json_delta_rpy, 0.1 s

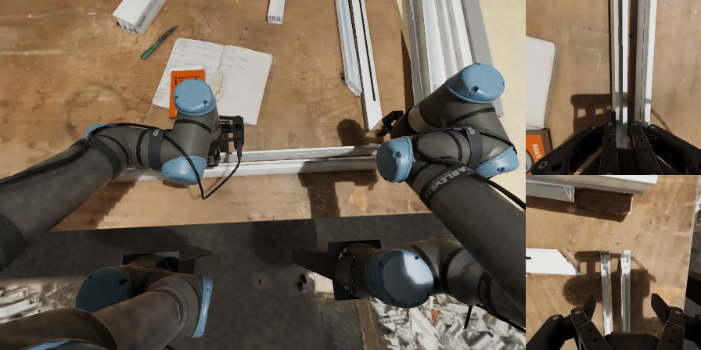R 334 -393 83, 0 0 -100, -100 0 0, 87. L 363 105 27, 0 0 -100, -100 -1 0, 18. Camera 82 0 728, 28 -5 -96, -6 -100 3

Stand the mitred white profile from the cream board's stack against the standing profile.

{"right": {"grip": 1.00}, "left": {"grip": 0.00}}
